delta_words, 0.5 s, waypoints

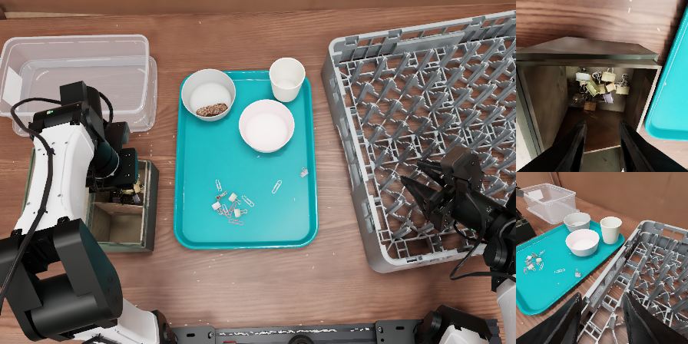R 260 702 219, -62 40 67, 74 2 67, 39. L -270 799 230, 2 100 -6, 100 -1 10, 32. Camera 906, -1 95 30, 100 1 0

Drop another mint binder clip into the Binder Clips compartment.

R right 0 open 1 L right 153 down 16 near 1 tipaway 2 ccw 36 tipleft 2 open 1
